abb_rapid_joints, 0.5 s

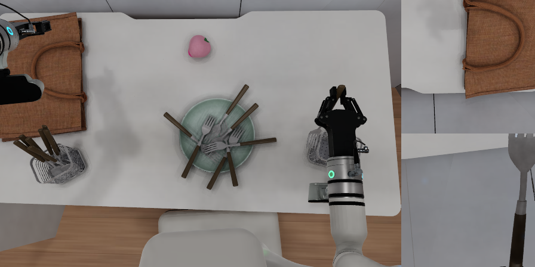R joints -2 88 -166 -120 -81 77 -69, 348 -242 281, 99 -4 -10, 5 100 7, 13. L joints -60 -40 148 91 -71 -52 125, 506 389 303, 58 20 -79, -11 98 17, 61. Camera 158 -9 889, 18 6 -98, -1 -100 -6
T_ROB_R: MoveAbsJ [-2.1,87.8,-165.8,-119.8,-80.8,76.8,-69.1], vmax, fine, tool0;
T_ROB_R: g_MoveTo 13.4;
T_ROB_L: MoveAbsJ [-60.3,-40.4,148.4,90.6,-71.3,-52.4,125.5], vmax, fine, tool0;
T_ROB_L: g_MoveTo 60.5;

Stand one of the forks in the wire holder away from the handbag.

T_ROB_R: MoveAbsJ [-13.8,89.2,-163.8,-112.3,-97.5,78.6,-59.2], vmax, fine, tool0;
T_ROB_R: g_MoveTo 0.0;
T_ROB_L: g_MoveTo 62.0;
